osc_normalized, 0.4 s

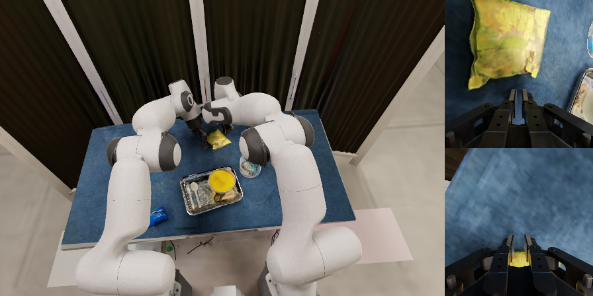R 701 -70 24, 0 0 -100, -83 -56 0, 16. L 624 42 27, -45 -29 -84, -69 -48 54, 8. Camera -155 -12 1101, 57 -2 -82, -8 -100 -3

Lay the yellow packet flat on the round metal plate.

[0.001, 0.001, -0.036, 0.000, 0.000, 0.000, 0.63, 0.001, 0.001, -0.036, 0.000, 0.000, 0.000, 0.80]
